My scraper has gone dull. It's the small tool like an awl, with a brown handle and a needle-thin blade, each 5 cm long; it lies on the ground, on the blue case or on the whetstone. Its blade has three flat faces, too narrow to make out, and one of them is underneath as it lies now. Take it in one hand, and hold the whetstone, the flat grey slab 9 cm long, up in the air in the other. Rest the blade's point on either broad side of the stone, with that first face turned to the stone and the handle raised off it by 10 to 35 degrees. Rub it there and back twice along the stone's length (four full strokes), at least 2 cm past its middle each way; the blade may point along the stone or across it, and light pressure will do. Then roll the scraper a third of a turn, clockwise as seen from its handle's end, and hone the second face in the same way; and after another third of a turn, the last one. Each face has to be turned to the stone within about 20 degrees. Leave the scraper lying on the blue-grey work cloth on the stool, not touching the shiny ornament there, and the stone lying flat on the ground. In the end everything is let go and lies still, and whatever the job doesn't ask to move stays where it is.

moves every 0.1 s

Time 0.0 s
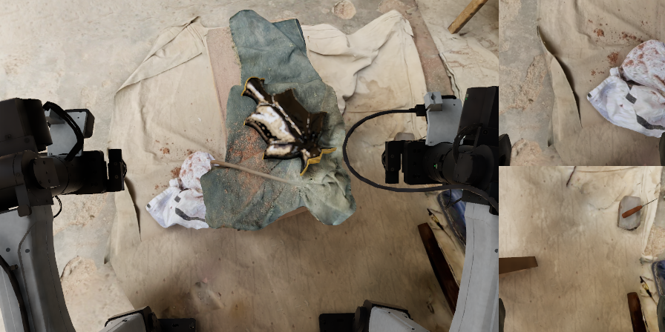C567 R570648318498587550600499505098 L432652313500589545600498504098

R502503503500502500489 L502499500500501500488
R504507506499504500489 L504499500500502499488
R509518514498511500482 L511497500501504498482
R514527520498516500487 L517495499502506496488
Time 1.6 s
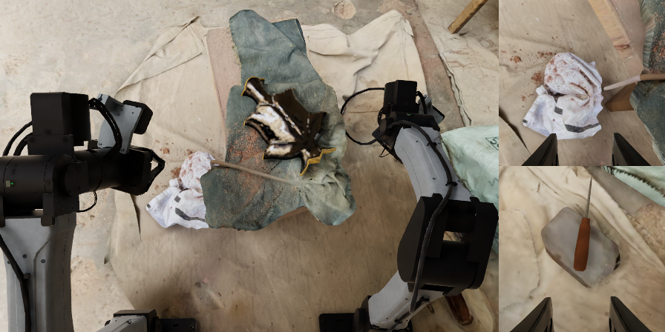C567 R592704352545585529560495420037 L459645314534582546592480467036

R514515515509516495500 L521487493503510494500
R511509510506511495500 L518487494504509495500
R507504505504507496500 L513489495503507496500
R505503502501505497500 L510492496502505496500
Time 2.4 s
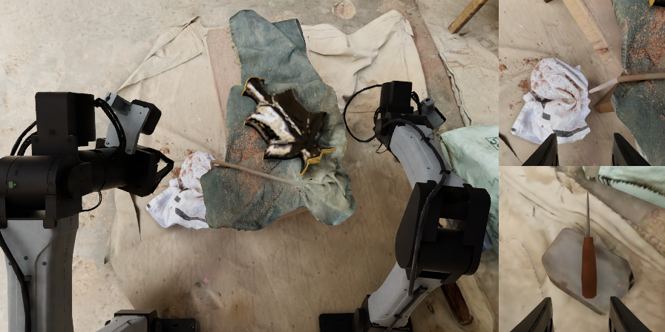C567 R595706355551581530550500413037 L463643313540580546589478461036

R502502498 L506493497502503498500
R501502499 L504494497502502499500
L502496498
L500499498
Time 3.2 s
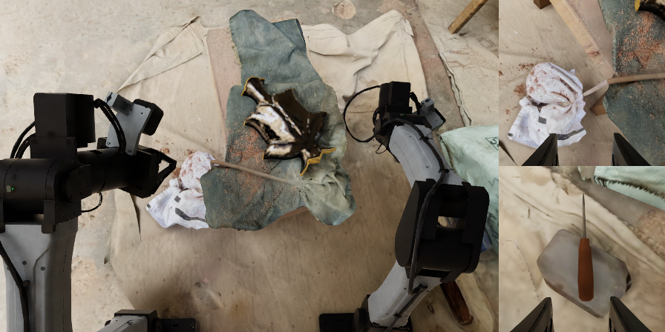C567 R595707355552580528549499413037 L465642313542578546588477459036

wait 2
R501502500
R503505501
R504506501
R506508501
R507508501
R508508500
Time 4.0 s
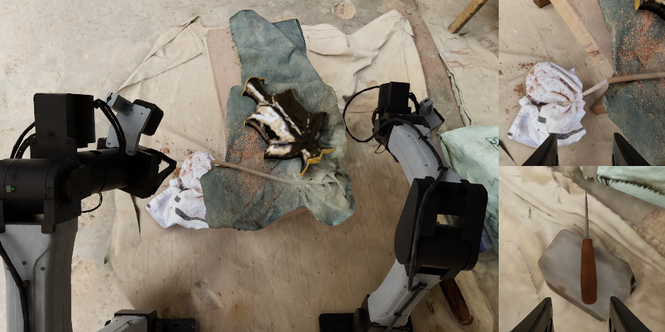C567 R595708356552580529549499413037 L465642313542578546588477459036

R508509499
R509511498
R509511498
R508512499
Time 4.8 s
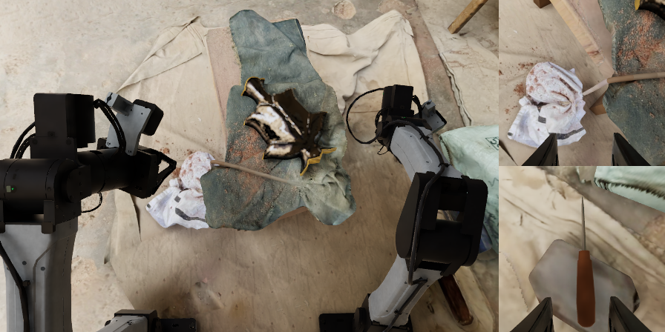C567 R598712357553580529549499413037 L465642313542578546588477459036

R506512500
R506512500
R505513500
R505513500
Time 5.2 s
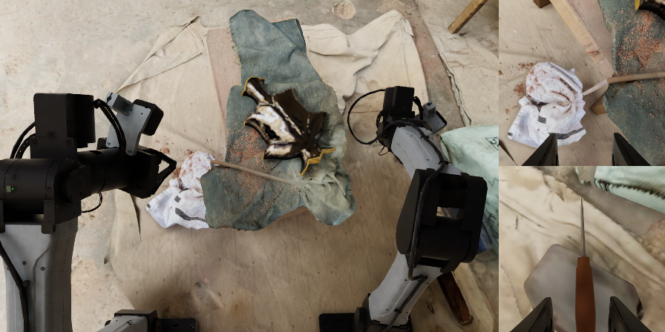C567 R600714357554579528548499412037 L465642313542578546588477459036

R505513500
R505513500
R505512500
R504511500
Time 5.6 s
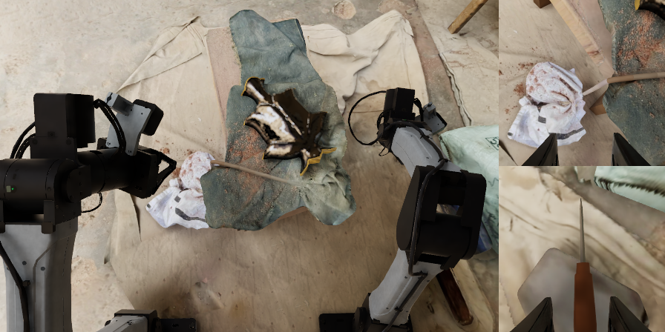C567 R601716358554579528548498412037 L465642313542578546588477459036

R503510500499498502500
R502508499499498502500
R501507499
R502505499
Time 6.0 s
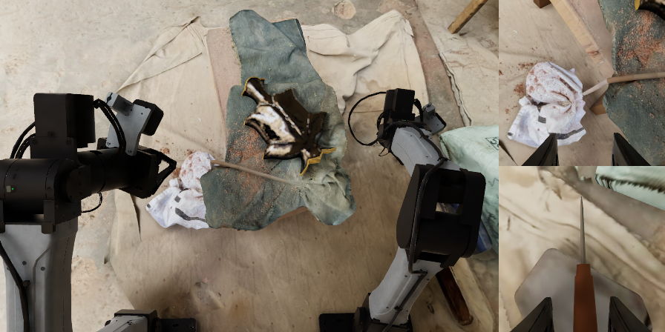C567 R601717358554580528549498413037 L465642313542578546588477459036

R502505499
R502505499
R501505499
R500504499
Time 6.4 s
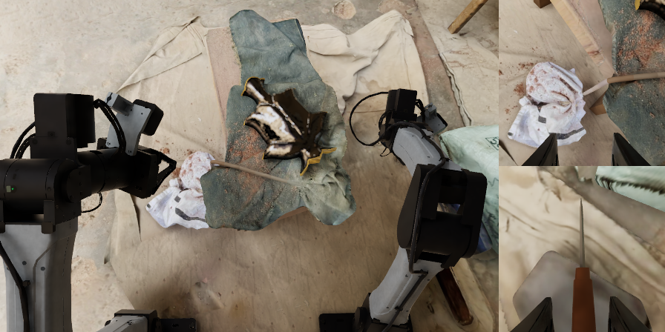C567 R602717358553580528549498413037 L465642313542578546588477459036

R499504499
R500500500500500500500
hold
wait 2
R500500500500500500464
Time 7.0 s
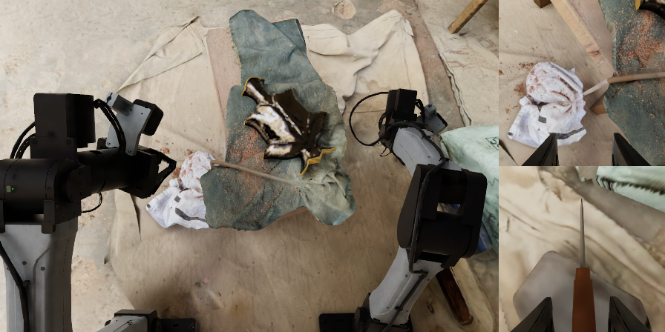C567 R602717358553580529550498413027 L465642313542578546588477459036

R500500500500500500464
R500500499500500500484
R500500498499500500488
R500500498499500500488
R500500498499500500488
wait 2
R498496498
R496491498
R488478497500497498490
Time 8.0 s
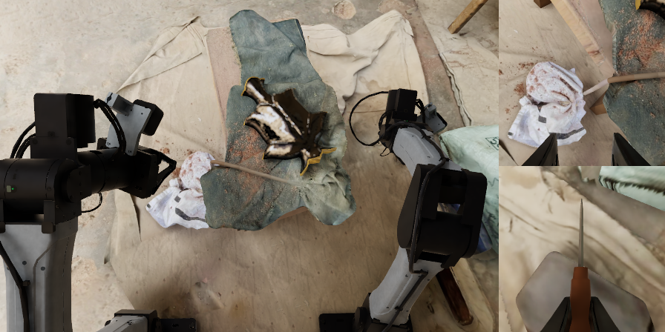C567 R602717358552580529550499413013 L465642313542578546588477459036

R481465497501494498490
R471446493501491497490
R464429494504487495490
R462418490505486495490
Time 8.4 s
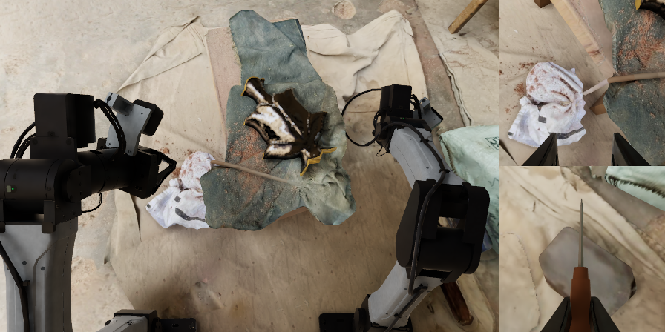C567 R593706356550580533558497419013 L465642313542578546588477459036

R464417484505486495490
R469421476503487496490
R472421473503488497490
R473419471503488498490
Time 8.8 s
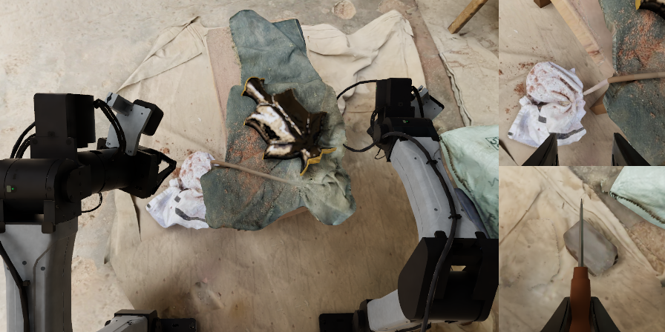C567 R584684348547578541568497427013 L465642313542578546588477459036

R473417470504488499490
R470419467505486500490
R468423464505486501490
R463427463505484502490
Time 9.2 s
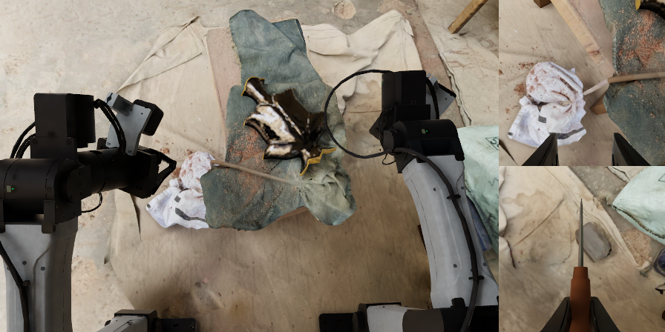C567 R576661339541576550577500436013 L465642313542578546588477459036

R458429464506483502490
R452434466507480501490
R448438466508479501490
R443445468509477500490
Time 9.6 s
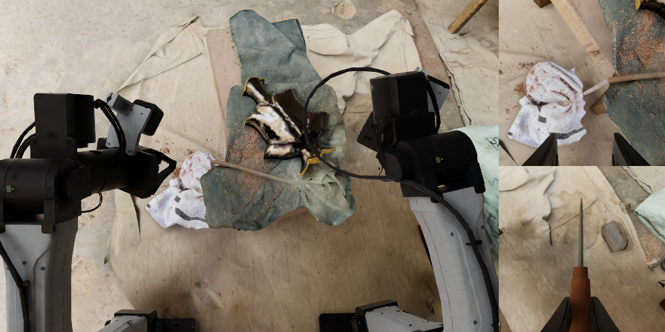C567 R560642330528573562589504455013 L465642313542578546588477459036

R441449469509477500490
R438457471510477500490
R439461473510478501490
R439470474510481501490
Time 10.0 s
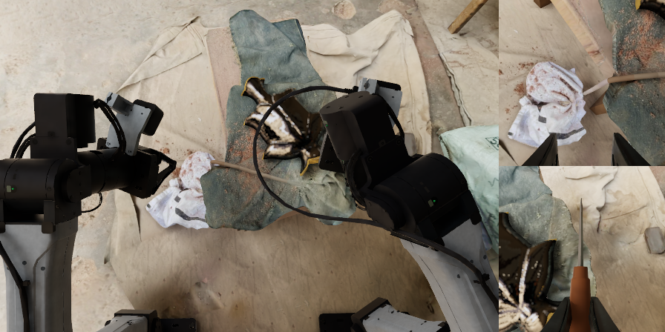C567 R537632321507569572599505485013 L465642313542578546588477459036

R439474476510483502490
R437485479508487502490
R436494481506490502490
R439505483505495501490
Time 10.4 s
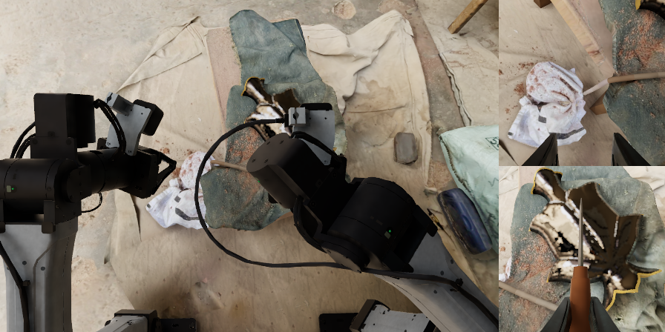C567 R513632312492568573600503508013 L465642313542578546588477459036

R443511484504498501490
R455517489504503501490
R464522493503507500490
R477522498503509500490
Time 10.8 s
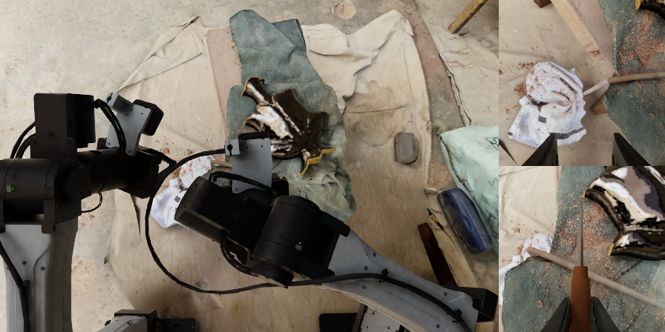C567 R497642306494570572599497511013 L465642313542578546588477459036

R484520501503510501490
R493512502504509502490
R497504503505507504490
R498496502505505505490
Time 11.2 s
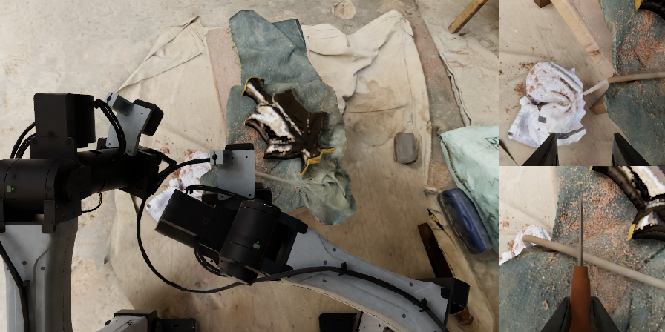C567 R495650306501571571600494505013 L465642313542578546588477459036

R498492502505503505490
R498489502505503505490
R498489502505502504490
R499489501505502504490
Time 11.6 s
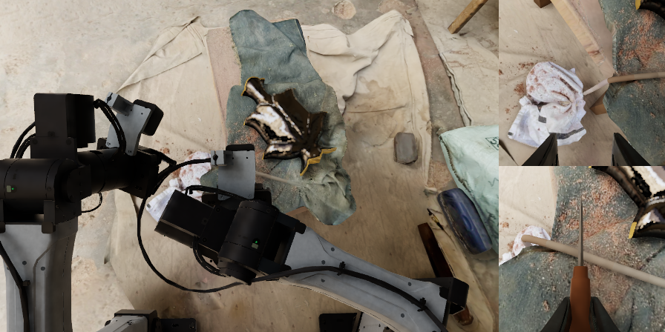C567 R495650306501571571600495504013 L465642313542578546588477459036

R499489501505502504490
R498490501505502504490
R499491501503501503490
R500493501502501502490
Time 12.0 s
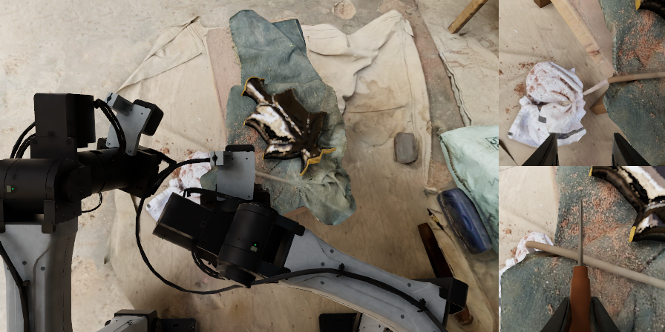C567 R494649307501568573600496502013 L465642313542578546588477459036

R501494500
R501496500
R501498499
hold
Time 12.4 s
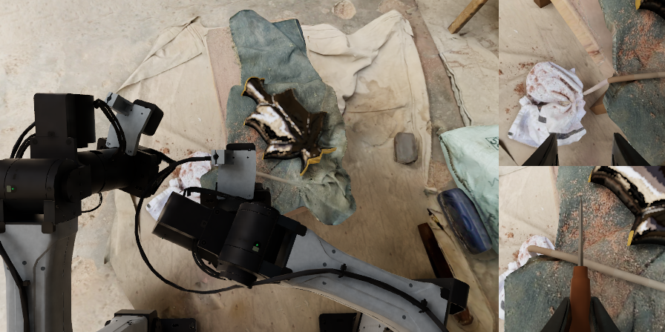C567 R494648307500568574600498502013 L465642313542578546588477459036

hold
hold
hold
hold
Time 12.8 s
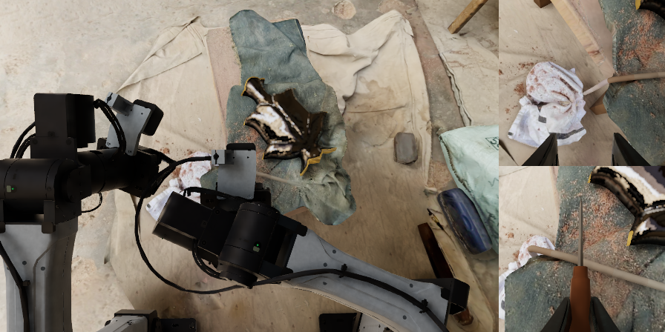C567 R494648307500568574600498502013 L465642313542578546588477459036

hold
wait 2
R499503500
R499506500
R499507501
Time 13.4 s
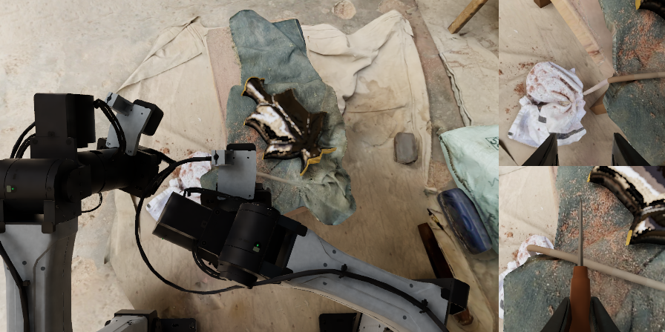C567 R494648307500568574600497502013 L465642313542578546588477459036

R498510501
R497512501
R497512501
R497512501
